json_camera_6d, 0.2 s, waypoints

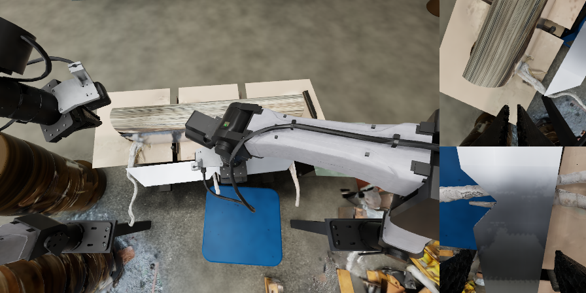R 34 55 529, 4 34 94, -9 -94 34, 76. L -285 -57 407, 21 10 97, 49 85 -19, 11. Camera 1065, 0 -35 -94
{"right": {"position": [0.034, 0.055, 0.529], "rotation": [-0.995, 0.095, 0.004, -0.088, -0.937, 0.338], "gripper": 0.076}, "left": {"position": [-0.285, -0.057, 0.407], "rotation": [0.843, -0.521, -0.132, 0.494, 0.848, -0.193], "gripper": 0.011}}

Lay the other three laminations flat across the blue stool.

{"right": {"position": [0.033, 0.060, 0.540], "rotation": [-0.995, 0.099, -0.010, -0.096, -0.936, 0.340], "gripper": 0.076}, "left": {"position": [-0.285, -0.057, 0.407], "rotation": [0.843, -0.521, -0.133, 0.493, 0.848, -0.193], "gripper": 0.010}}
